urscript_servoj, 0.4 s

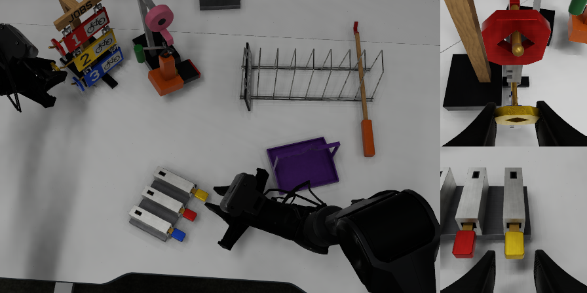R joints 28 117 -32 -42 -49 6, 282 -26 56, 35 77 -54, 91 -41 1, 30. L joints 18 118 -77 -67 46 104, 495 307 145, 58 -50 -64, -65 -76 -1, 30. Camera 4 -54 954, 40 3 -92, 7 -100 0
servoj([0.4879, 2.0455, -0.5666, -0.7269, -0.8579, 0.1123]) # right
rq_move(179) # right
servoj([0.3148, 2.0563, -1.3510, -1.1681, 0.8097, 1.8235]) # left
rq_move(179) # left

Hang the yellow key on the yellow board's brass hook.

rq_move(177) # right
servoj([0.3048, 2.0616, -1.3572, -1.1693, 0.7978, 1.8182]) # left
rq_move(255) # left
